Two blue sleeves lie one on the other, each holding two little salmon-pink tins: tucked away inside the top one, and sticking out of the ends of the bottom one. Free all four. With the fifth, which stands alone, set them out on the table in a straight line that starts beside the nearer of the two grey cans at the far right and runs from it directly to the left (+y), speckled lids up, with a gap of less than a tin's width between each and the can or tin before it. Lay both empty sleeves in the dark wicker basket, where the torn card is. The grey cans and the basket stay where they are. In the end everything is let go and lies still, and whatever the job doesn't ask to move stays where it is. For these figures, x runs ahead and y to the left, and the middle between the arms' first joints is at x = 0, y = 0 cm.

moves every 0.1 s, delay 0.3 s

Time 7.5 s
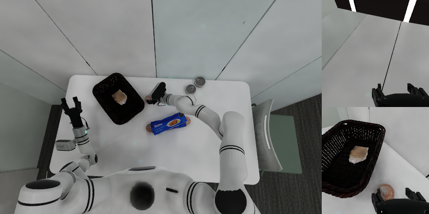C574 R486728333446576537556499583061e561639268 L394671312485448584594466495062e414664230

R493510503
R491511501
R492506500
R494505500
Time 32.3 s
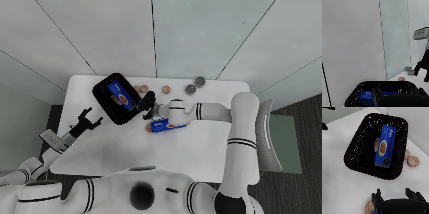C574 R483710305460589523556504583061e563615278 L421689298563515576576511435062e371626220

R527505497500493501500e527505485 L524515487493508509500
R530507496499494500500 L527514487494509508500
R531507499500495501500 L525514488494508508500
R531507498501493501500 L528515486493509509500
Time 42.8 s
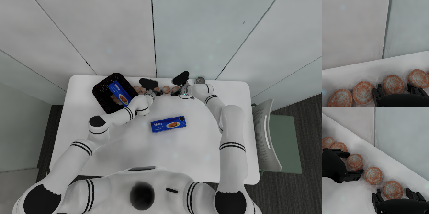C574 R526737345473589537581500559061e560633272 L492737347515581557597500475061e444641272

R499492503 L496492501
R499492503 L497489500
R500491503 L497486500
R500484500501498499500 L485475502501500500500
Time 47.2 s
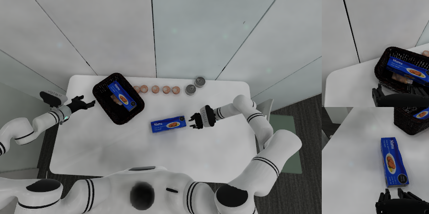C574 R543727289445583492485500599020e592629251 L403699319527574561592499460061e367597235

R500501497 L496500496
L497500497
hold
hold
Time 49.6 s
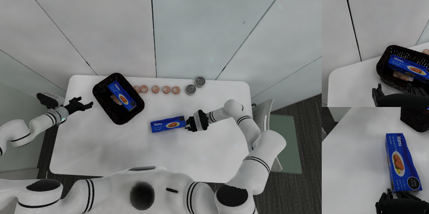C574 R537737286445583490482500598011e587637251 L401699317527574561592500460061e367596234

hold
hold
R499481500500501499500
R498461500500501498500
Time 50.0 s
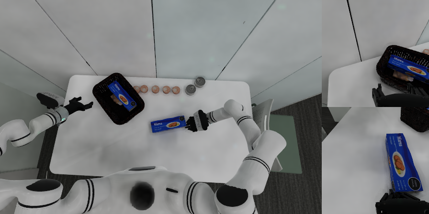C574 R537737286445583490482500598001e588636251 L401699317527574561592500460061e367596234

R500452504502502498500
R500454506502504497500
R494455507501506497500
R490456509501507498500
R480461511502510498500
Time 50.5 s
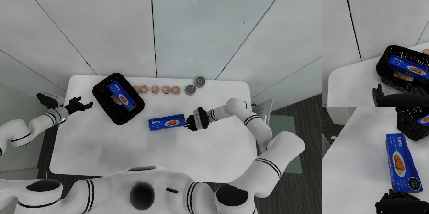C574 R535724286446583491484501599001e593629249 L401699317527574561592500460061e367596234

R471467511502512497500
R481481507502506498500
R495493505e500499501
R503501501e500503498
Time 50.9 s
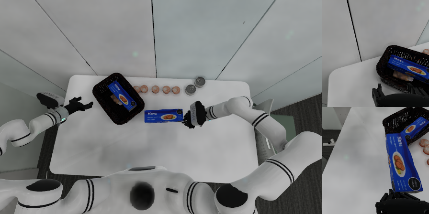C574 R527706289448585499501502600001e599616249 L401699317527574561592500460061e367596234

hold
hold
hold
hold
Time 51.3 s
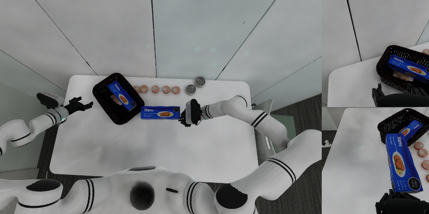C574 R525703291449586502504500600001e598613250 L401699317527574561592500460061e367596234

hold
R485500504500504501499
R470500507500509501499
R461499509501510501499
R473499507501505500499
R474499507501505500499
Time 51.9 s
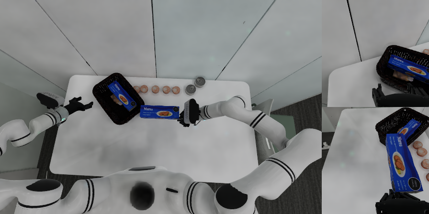C574 R521703291449586504509501600001e598613251 L401699317527574561592500460061e367596234

R469500508500510500499
R461498508502509501499
R472498506502505501499
R473499505501505501499
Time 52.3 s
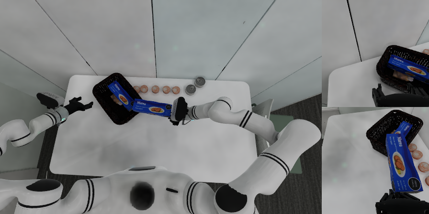C574 R510703294450586510523502597001e593614258 L401699317527574561592500460061e367596234

R469501507500509500499
R461500507501509500499
R472500504501505500499
R472499504501505501499
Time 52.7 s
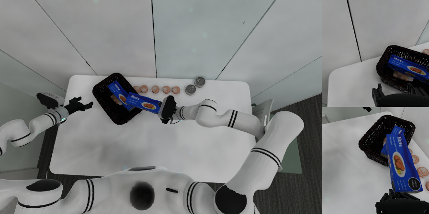C574 R498703298451585517536502593001e586617264 L401699317527574561592500460061e367596234

R469500508500510501499
R461499508501510501499
R472500504501506500499
R472500504500506500499
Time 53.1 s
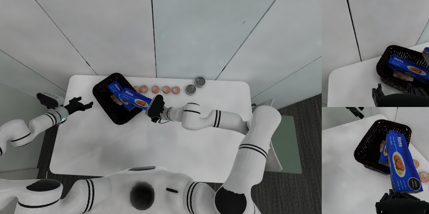C574 R487703300453585523548502588001e576623269 L401699317527574561592500460061e367596234

R469500508500510500499
R460498507500510501499
R471499502500506501499
R473502504500507500499
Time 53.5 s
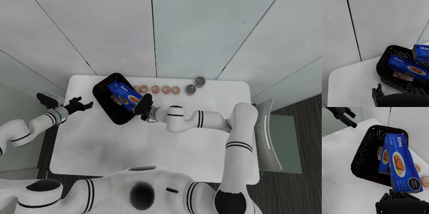C574 R475704304456585530559502581001e564628273 L401699317527574561592500460061e367596234

R470506507500510500499
R464505506500509501499
R475504501500505500499
R487510501500503500499
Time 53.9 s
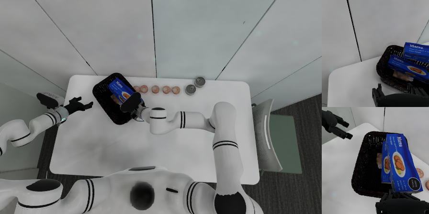C574 R464704307460585535569503572001e550632275 L401699317527574561592500460061e367596234

R493516501
R495517501500502501499e494500499
R497514500e496497501
R499510502
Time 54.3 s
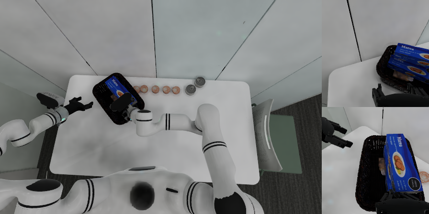C574 R455707308462584538574503567001e539634274 L401699317527574561592500460061e367596234

R501508503
R500508501
R500508500e498496502
R501508500499500500499e499494503
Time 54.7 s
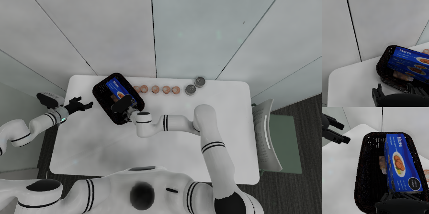C574 R454713308462584538575504566001e537634274 L401699317527574561592500460061e367596234

R500506503
R501503504500500500521
R501501501500500500521
R500500500500500500517
